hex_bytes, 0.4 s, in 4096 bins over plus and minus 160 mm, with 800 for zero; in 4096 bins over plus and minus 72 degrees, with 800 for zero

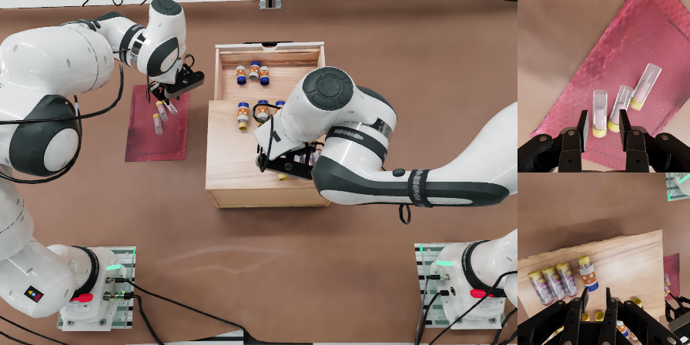R 29 775 319, -17 98 11, -96 -19 20, 34. L -307 962 576, -22 97 -12, -76 -25 -60, 35. Camera 1046, -3 95 32, 100 3 0

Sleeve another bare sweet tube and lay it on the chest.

48F9E38578037F3C627C880380680E8088028049AA
